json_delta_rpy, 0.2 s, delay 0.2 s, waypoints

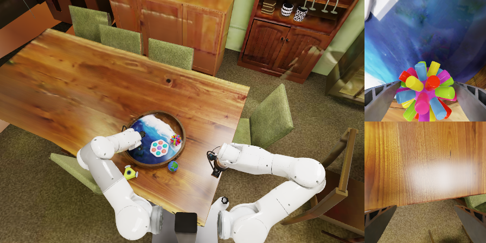R 341 -151 132, 17 5 -98, 90 -42 13, 81. L 542 376 60, 47 15 -87, -54 83 -15, 70. Camera -121 20 1319, 54 4 -84, 6 -100 0

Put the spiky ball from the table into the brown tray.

{"left": {"position": {"x": 0.0, "y": 0.0, "z": -7.1}, "rotation": {"roll": 0.1, "pitch": 0.0, "yaw": -0.1}, "grip": 0.38}}
